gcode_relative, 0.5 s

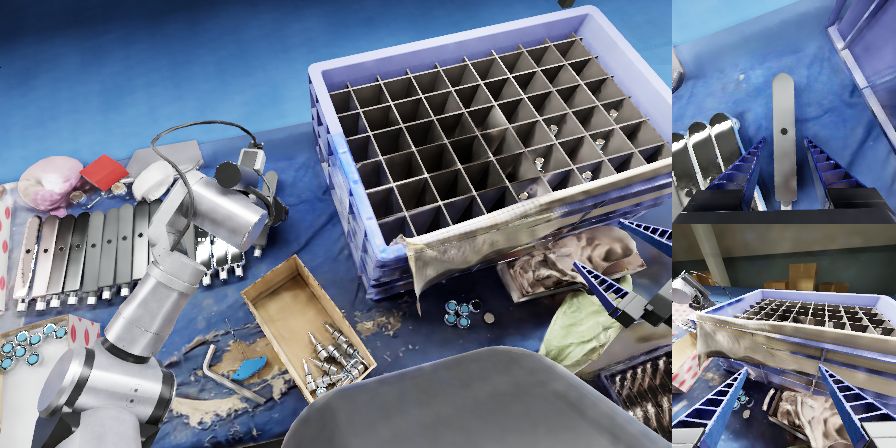R 250 -410 233, 89 38 -24, 39 -92 1, 103. L 542 66 27, 47 -19 -86, -36 -93 0, 58. Camera 143 15 744, 42 -11 -90, -25 -97 0

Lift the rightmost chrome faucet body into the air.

T2 G91 G1 X0.5 Y0.5 Z-3.9 A0.2 B-0.1 C0.0 S0.0
